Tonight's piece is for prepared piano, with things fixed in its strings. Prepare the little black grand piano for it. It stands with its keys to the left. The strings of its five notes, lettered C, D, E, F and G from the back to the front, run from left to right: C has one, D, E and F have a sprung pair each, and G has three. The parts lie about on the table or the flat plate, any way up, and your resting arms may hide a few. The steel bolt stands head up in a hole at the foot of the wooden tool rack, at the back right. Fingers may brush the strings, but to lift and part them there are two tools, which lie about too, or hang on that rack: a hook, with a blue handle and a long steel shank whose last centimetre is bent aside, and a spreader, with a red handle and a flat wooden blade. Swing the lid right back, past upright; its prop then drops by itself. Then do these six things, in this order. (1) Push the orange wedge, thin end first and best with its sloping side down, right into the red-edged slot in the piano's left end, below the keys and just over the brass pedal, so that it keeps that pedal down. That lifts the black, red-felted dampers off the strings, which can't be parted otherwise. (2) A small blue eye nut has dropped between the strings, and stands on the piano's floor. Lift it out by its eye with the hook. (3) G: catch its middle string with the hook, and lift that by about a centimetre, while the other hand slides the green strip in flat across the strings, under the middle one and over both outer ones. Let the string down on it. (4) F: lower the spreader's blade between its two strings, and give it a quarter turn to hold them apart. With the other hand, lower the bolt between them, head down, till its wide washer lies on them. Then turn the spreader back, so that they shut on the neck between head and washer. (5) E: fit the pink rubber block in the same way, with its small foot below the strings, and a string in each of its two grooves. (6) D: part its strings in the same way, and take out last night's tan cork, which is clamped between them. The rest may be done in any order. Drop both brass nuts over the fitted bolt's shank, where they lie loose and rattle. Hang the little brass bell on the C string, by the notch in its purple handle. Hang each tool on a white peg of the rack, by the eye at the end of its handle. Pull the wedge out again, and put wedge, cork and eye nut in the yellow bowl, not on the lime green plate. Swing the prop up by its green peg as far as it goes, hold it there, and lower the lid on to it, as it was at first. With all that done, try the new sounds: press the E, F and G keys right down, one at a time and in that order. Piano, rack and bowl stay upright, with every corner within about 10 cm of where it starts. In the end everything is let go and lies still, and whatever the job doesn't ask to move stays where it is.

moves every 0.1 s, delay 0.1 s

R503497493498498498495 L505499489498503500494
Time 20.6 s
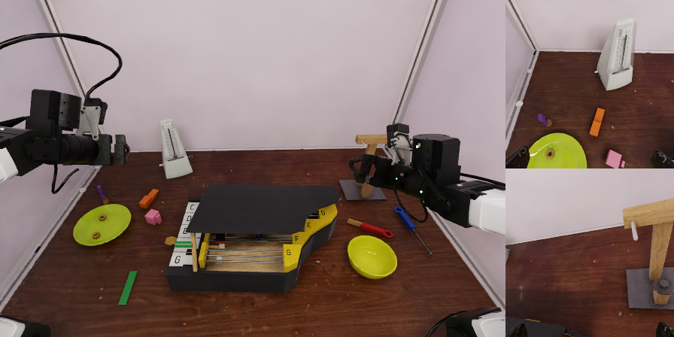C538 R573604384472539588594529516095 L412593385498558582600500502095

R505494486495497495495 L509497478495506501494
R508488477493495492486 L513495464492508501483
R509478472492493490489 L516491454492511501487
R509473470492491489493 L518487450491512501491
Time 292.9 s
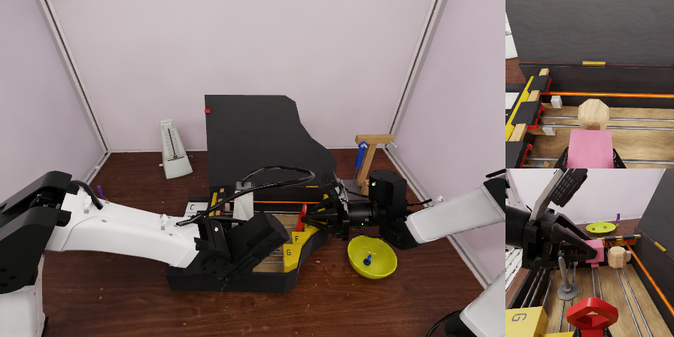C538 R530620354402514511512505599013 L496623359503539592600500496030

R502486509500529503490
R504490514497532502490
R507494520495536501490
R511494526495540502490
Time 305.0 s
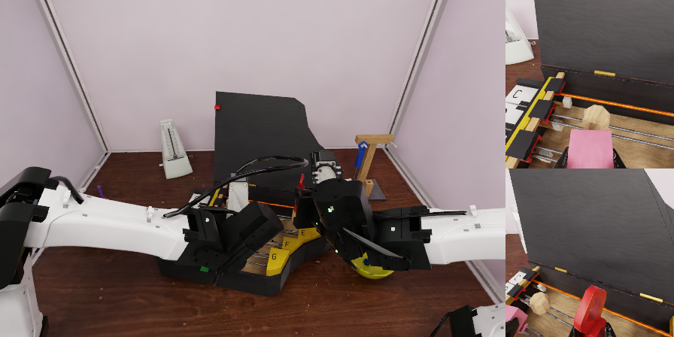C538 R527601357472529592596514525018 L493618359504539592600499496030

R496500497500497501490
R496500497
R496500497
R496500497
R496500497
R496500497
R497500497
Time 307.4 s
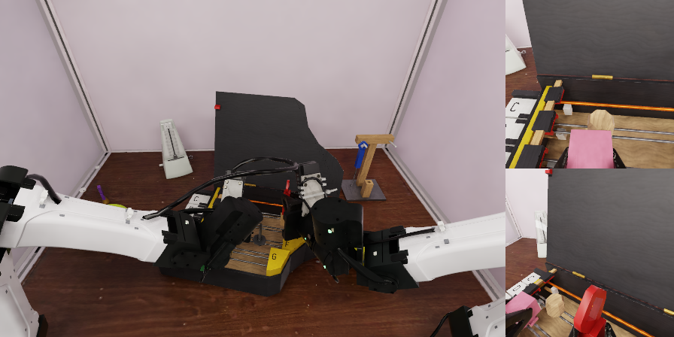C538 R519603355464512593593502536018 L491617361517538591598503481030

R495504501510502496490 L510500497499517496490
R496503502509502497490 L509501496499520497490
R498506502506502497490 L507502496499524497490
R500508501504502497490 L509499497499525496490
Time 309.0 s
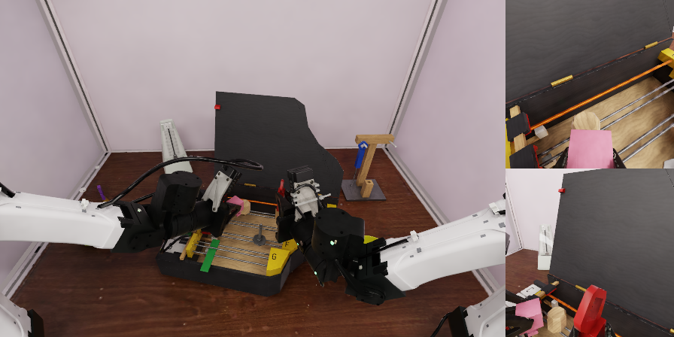C538 R517601355464502593593498536018 L491618363563542565571502430030

R502513501498501496490 L507496491501507495490
R502513501498501496490 L507496491501507495490
R502513501498501496490 L506496491500506495490
R502513501498501497490 L506496492500506495490
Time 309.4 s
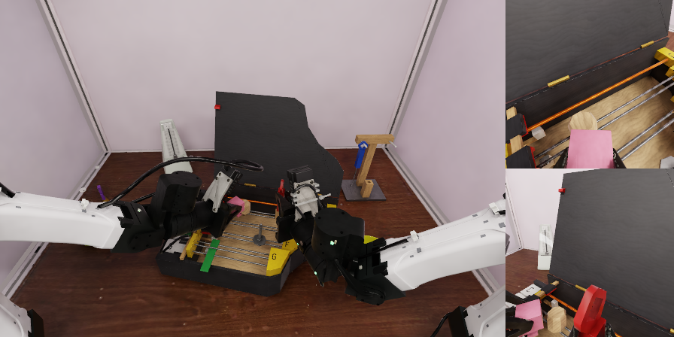C538 R517601355464502593593498536018 L491618363563542565571503430030

R502512501499501497490 L506496492500506495490
R501509501 L506496492500506495490
R501506501 L506496492500506495490
R501503501 L506496492500506495490
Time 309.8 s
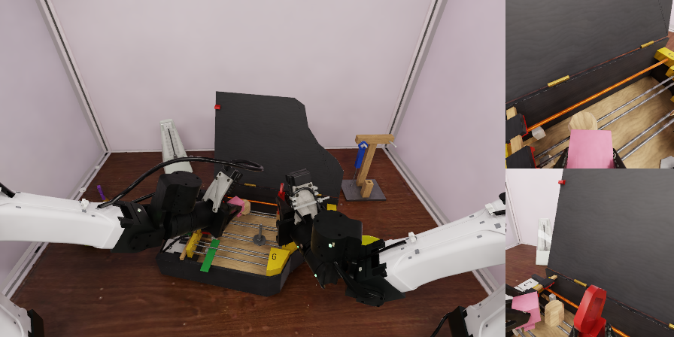C538 R517604355464504593593496536018 L491618362564542564570502429030

R501503501 L506496492500506495490
R501502501 L505497494501505496490
R501502501 L504497497501503497490
R501502501 L502498499
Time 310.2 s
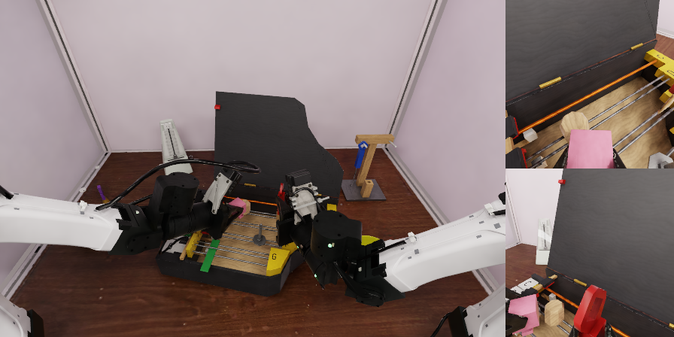C538 R517604355464504593593496536018 L492617361568540562568500426030

R501502501 L501499499
R501502501
R501502501
hold
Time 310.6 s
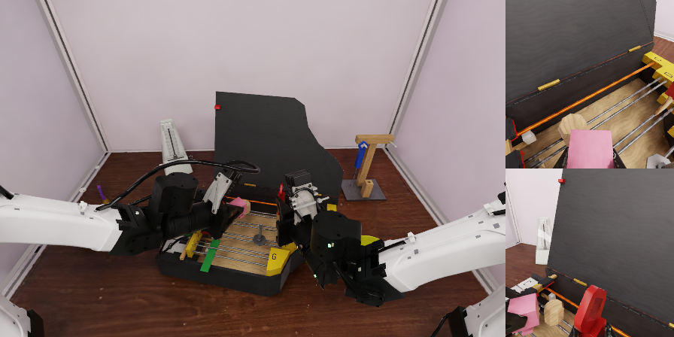C538 R517604355465504593593495536018 L493617361568539562568500426030

hold
hold
hold
hold
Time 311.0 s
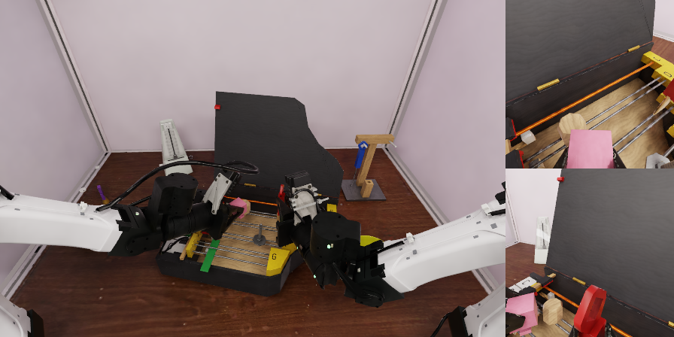C538 R517604355465504594594496535018 L493617361568539562567500426030

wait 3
R500501500
R499502499
R499505499
R499507498500499501490
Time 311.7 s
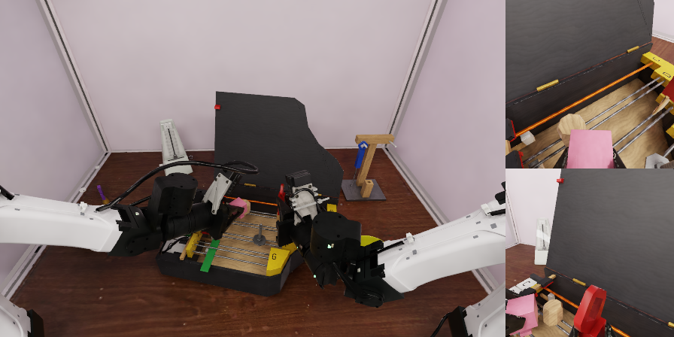C538 R517604355465504594594496535018 L493617361568539562567500426030

R499508498
R499507498
R498505498
R498505499
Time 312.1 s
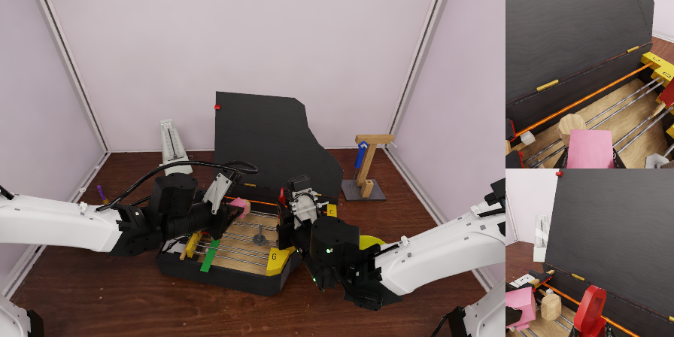C538 R517607355465504594594496535018 L493617361568539562567500426030

R498506499
R497506499
R497508499
R497508499
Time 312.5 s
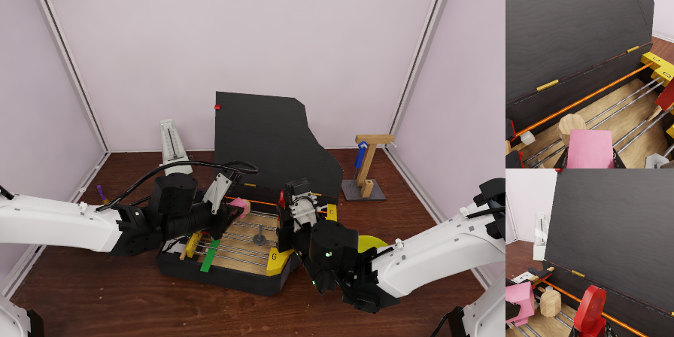C538 R517609355465503594594496535018 L493617361568539562567500426030

R498508498
R499510498
R499510498
R499511499
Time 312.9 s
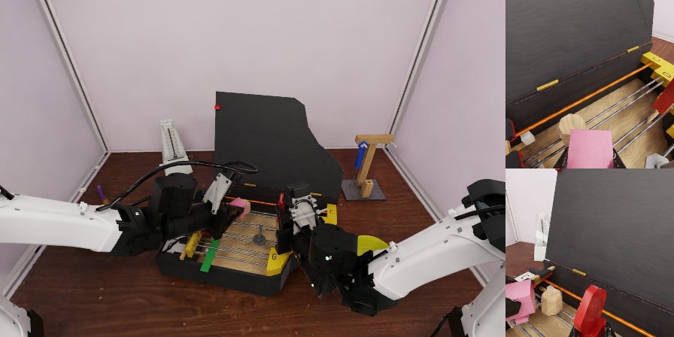C538 R517612355465503594594497535018 L493617361568539562567500426030

R498510499
R498508499
R499505499
R499503499
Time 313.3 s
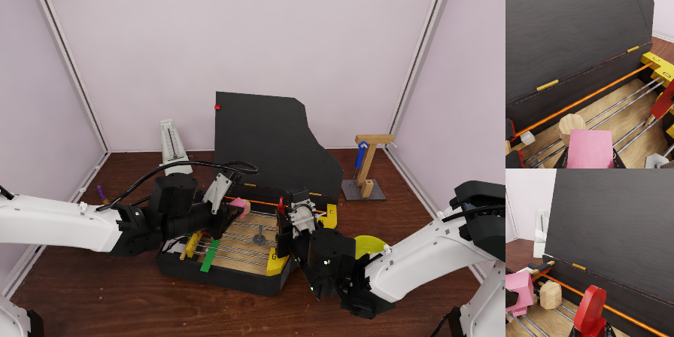C538 R517614355465503594594497535018 L493617361568539562567500426030

R499502499
R498501499
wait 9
R502500500500497500490
R504501501501495499490
R505501501501495499490
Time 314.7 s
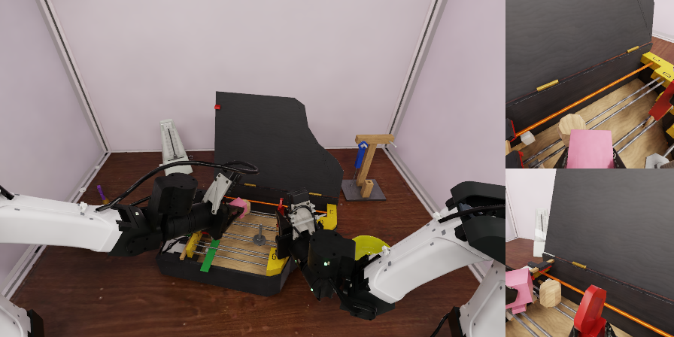C538 R518616355463504593593496537018 L493617361568539562567500426030

R504497502501492501490
R501493502501489501490
R500491501502486501490
R500487500502485503490
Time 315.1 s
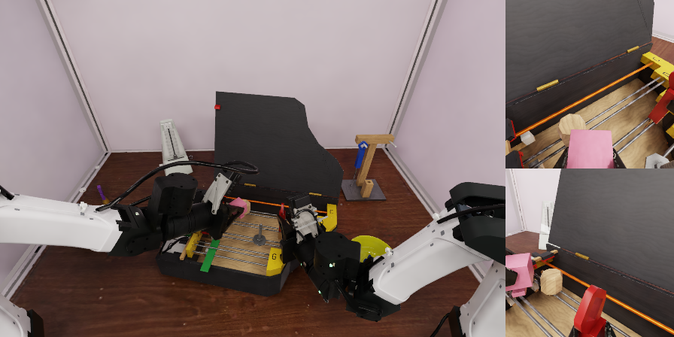C538 R518618355455506589589495545018 L493617361568539562567500426030

R499486500503484503490
R499485499503484503490
R499486499503484503490
R499486498503484503490
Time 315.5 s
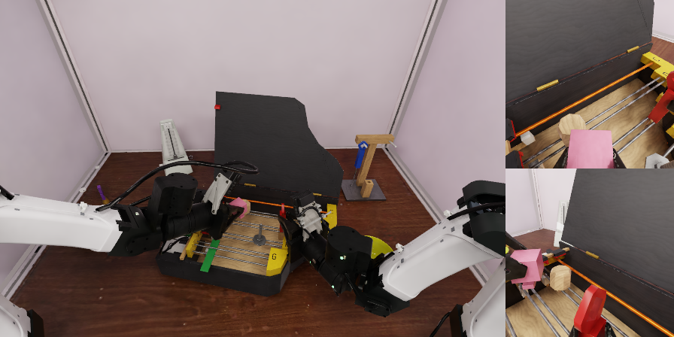C538 R519618355443507582582496557018 L493617361568539562567500426030

R499486498503483503490
R498487498503483502490
R498488497503485502490
R498489497503487502490
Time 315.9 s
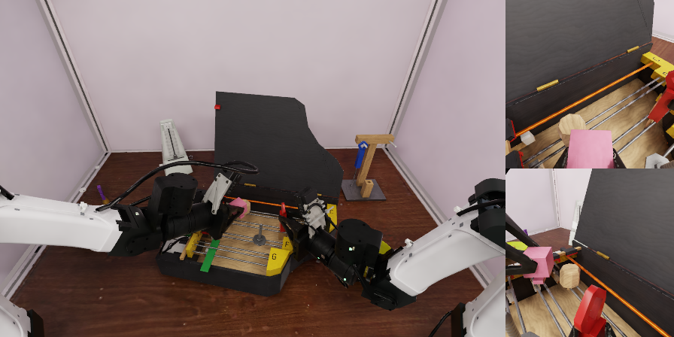C538 R519618355434507575575497566018 L493617361568539562567500426030

R496487498503492502490
R494484499504495503490
R494484499504497503490
R496484501504497503490
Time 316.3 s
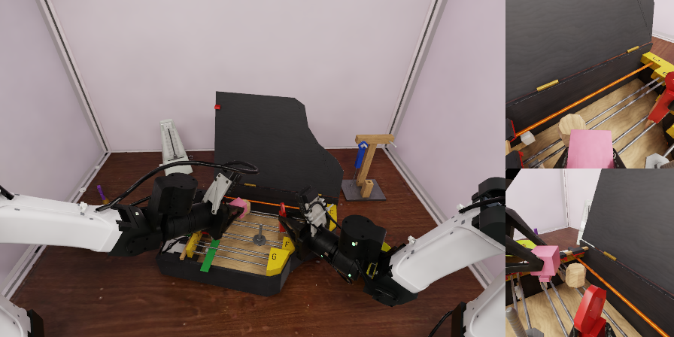C538 R518619355431507572572498570018 L493617361568539562567500426030

R497484502504498503490
R497484502504498503490
R496484501504498503490
R497484502504498503490
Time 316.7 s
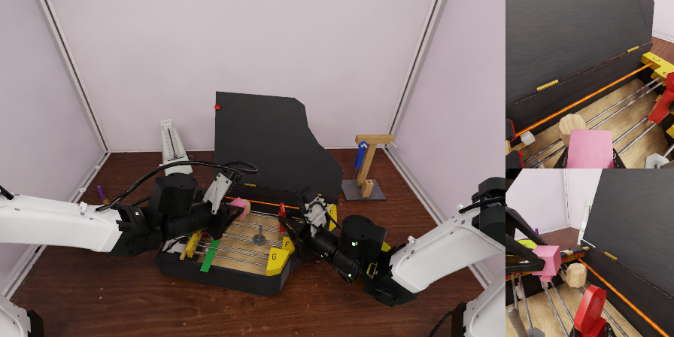C538 R518619355430507571571498570018 L493617361568539562567500426030

R497484502504498503490
R497484502504498503490
R496484501504498503490
R496484501504498503490
R497484501503498503490
R497484502503499503490
R497484502503499503490
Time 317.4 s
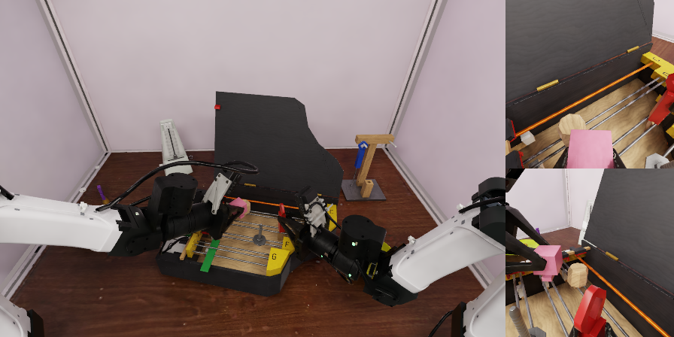C538 R518619354430507571571497571018 L493617361568539562567500426030

R497482502503497503490 L501500499500498500490
R497480503503496503490 L501501499499496500490
R497480502503492502490 L501501499499492500490
R498479501504490502490 L501503499499488500490
R497477502505487503490 L502503498499485499490
R495476503506486504490 L502505498499483499490
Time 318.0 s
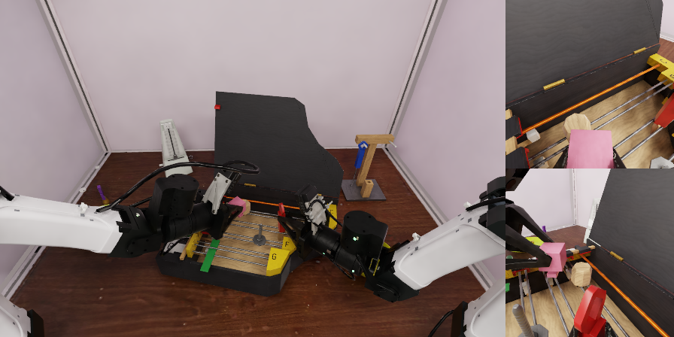C538 R518618355425509565565497576018 L492616360564538567572500431029

R494476503506485505490 L501506500498482499490
R493474503506485505490 L501508503498481500490
R493475502506484505490 L501508504498481500490
R494478501506484505490 L502506504498481500490
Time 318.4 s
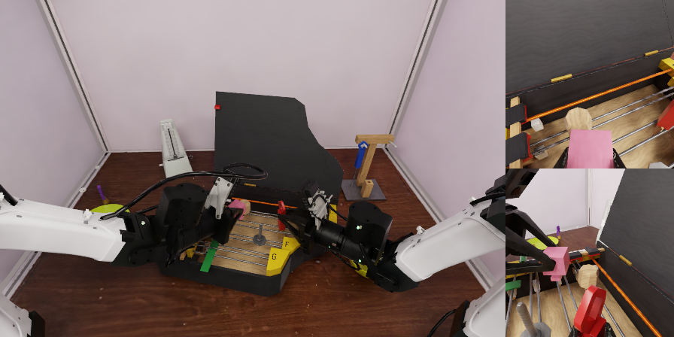C538 R517617355416508553553499585018 L492618360553538576582500443029

R495481501506484504490 L502505503499481500490
R496483501506485503490 L502505502499481500490
R496484501506485503490 L501507501499481500490
R497485501506485503490 L500509501499482501490
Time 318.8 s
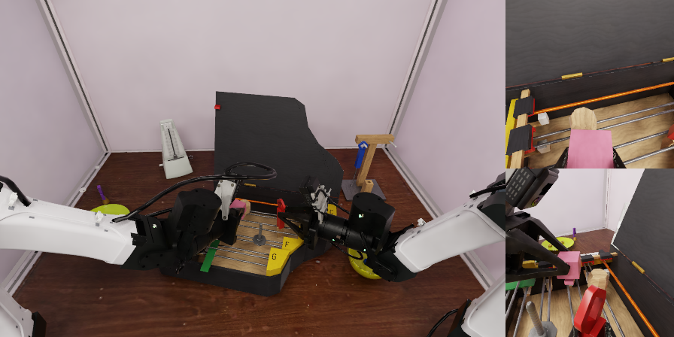C538 R517616355410507542543500590018 L492618360543538582589499454029

R497486502505485503490 L500509501499483501490
R497487502505484503490 L500510501499484501490
R498488501505484502490 L500510500499485501490
R498488501505484502490 L500511499499485501490
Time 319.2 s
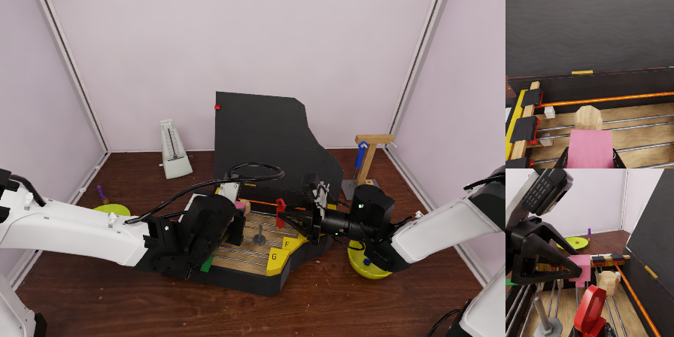C538 R517616355404506527528501596018 L492620361531539587594498467030

R498489500506485502490 L500510499499487502490
R499489501505485502490 L500509499500489502490
R499490502505485502490 L500508499500492502490
R500490502505485502490 L500507498500494502490
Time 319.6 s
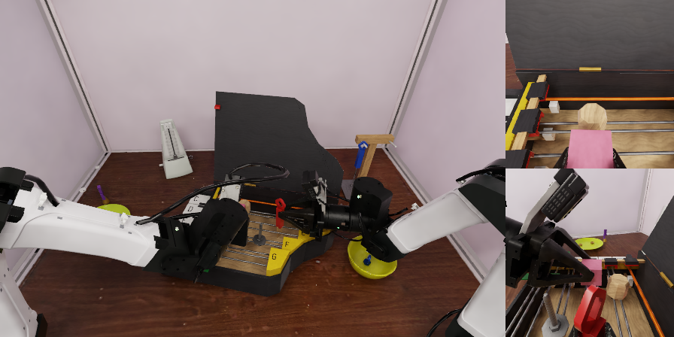C538 R517615355401505514514501599018 L492621361524539589597497475030

R500491502505485502490 L502505498500496502490
R500492502505486502490 L503504497501497502490
R501493502505486502490 L504503497501497502490
R501493502504486502490 L504504497501498502490
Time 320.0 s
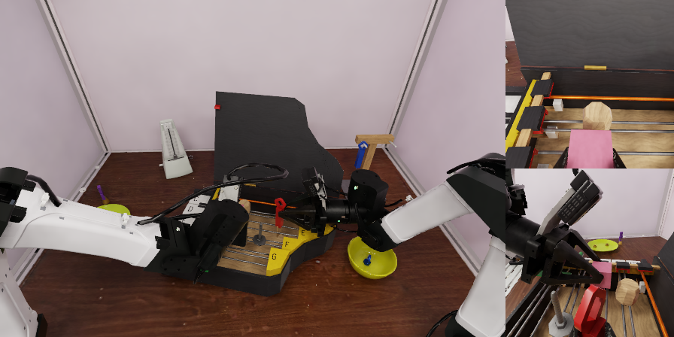C538 R517615355400504499500500600018 L491621361523539589597497476030

R501494502504488502490 L504504497501498502490
R501494502504490501490 L504504498501498502490
R502495500503494501490 L504504498501498502490
R502496499503498501490 L504504497501498502490
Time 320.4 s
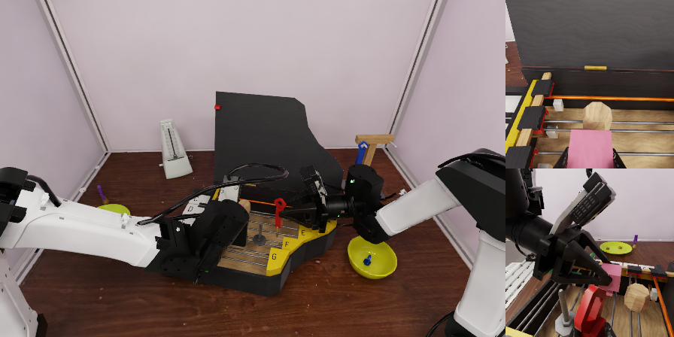C538 R517615355401503490490500600018 L491621361523539589597497476030

R502496500 L504504497501498502490
R502496501 L504504498501498502490
R502496501 L504504498501498502490
R502496501 L504504497501498502490
R502496501 L504504497501498502490
R502497501 L504504498501498502490
R502497501 L504504498501498502490
R502497501 L504504497501498502490
R502497501 L504504497501498502490
R502497501 L504504498501498502490
R501497501 L504504498501498502490
R501498501 L504504498501498502490
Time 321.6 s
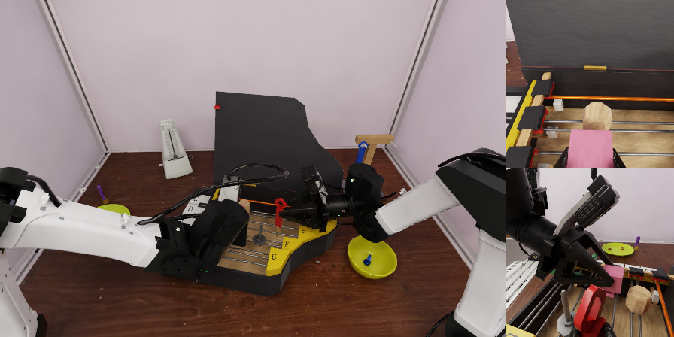C538 R517614355401503490490498599018 L491621361523539589597497476030

R501498500 L504504497501498502490
R501498501 L504504497501498502490
L504503498
L504501499
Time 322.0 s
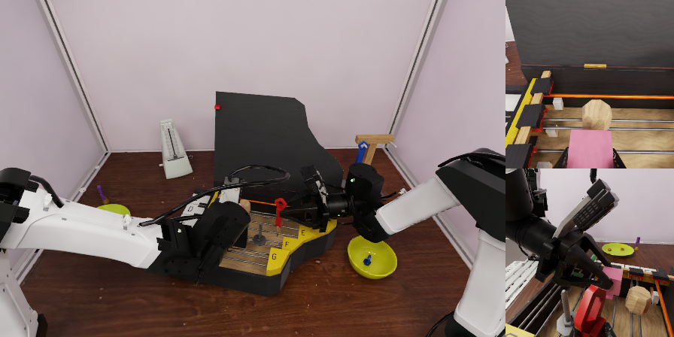C538 R517614355401503490490498599018 L491622361523539589597498476030

L503501499
L503501499
L503501499
L503501499
L503501499
L503501499
L503501499
L503501499
L502502499
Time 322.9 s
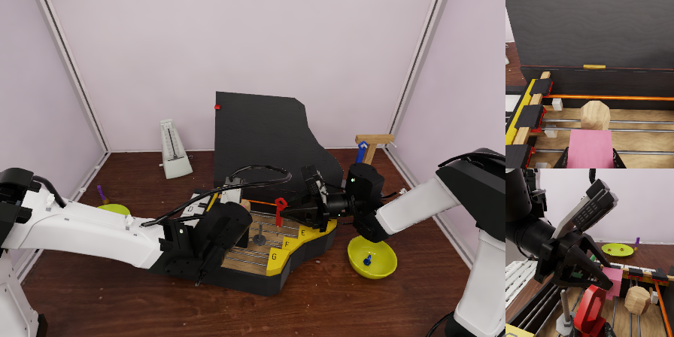C538 R517614355401503490490498599018 L492622361522538590597498477030

hold
hold
hold
hold
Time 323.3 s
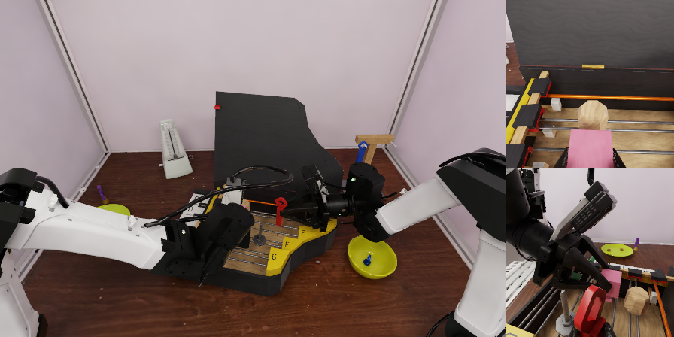C538 R517614355401502490490497599018 L492622361522538590597498477030

hold
hold
hold
hold
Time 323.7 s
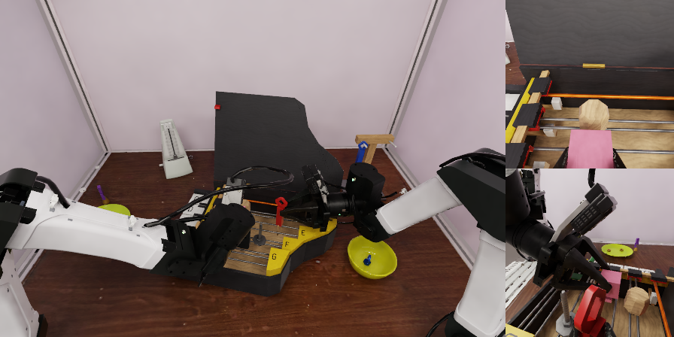C538 R517614355401502490490497599018 L492622360521539590597499477030

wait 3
L500501500
L500503500
L500505500499500500490
L500507500
L500507500
L500508499
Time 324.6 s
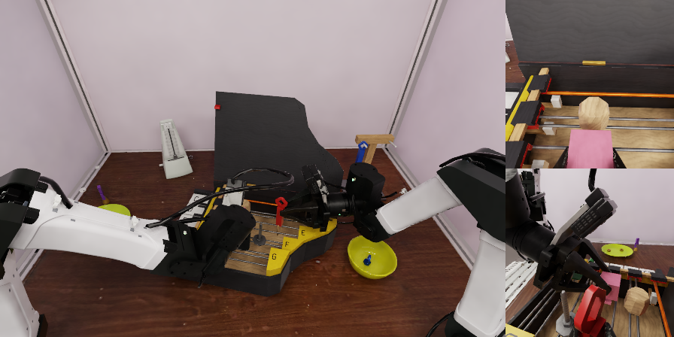C538 R517614355401502490490497599018 L492624360521539590597500478030

L500509499
L500510499
L500510500
L499509500
